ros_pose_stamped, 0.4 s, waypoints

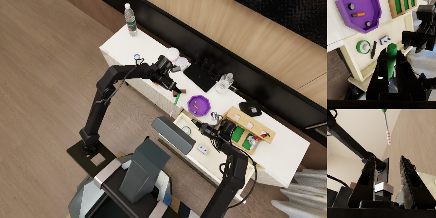R 397 -23 294, -13 99 5, 24 8 -97, 28. L 460 125 342, 25 -78 -57, -23 -62 75, 12. Camera 120 -45 1140, 25 21 -94, 64 -77 0
right_pose: {position: {x: 0.3973, y: -0.0232, z: 0.2939}, orientation: {x: -0.676, y: -0.130, z: -0.043, w: 0.724}}
right_gripper: {position: 0.0284}
left_pose: {position: {x: 0.4600, y: 0.1255, z: 0.3419}, orientation: {x: 0.885, y: -0.052, z: 0.165, w: 0.433}}
left_gripper: {position: 0.0120}

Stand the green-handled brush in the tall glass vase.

right_pose: {position: {x: 0.3979, y: -0.0243, z: 0.2949}, orientation: {x: -0.676, y: -0.130, z: -0.044, w: 0.724}}
right_gripper: {position: 0.0288}
left_pose: {position: {x: 0.4733, y: 0.2381, z: 0.3766}, orientation: {x: 0.912, y: 0.024, z: 0.321, w: 0.254}}
left_gripper: {position: 0.0000}
